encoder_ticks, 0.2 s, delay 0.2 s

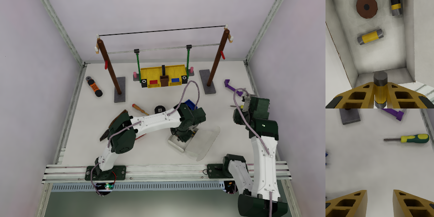R joints -10 45 55 -61 1 1, 210 -348 211, 61 -13 -78, -20 -98 1, 24. L joints -68 121 104 -73 0 -21, 153 -76 89, 1 -2 -100, -73 -69 1, 11. Camera -172 10 950, 50 0 -87, -1 -100 -1
1932,2555,2668,1353,2061,2057,24,1274,3419,3235,1223,2047,1804,11

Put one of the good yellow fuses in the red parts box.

1929,2555,2675,1353,2052,2053,24,1355,3271,3074,1241,2049,1626,0
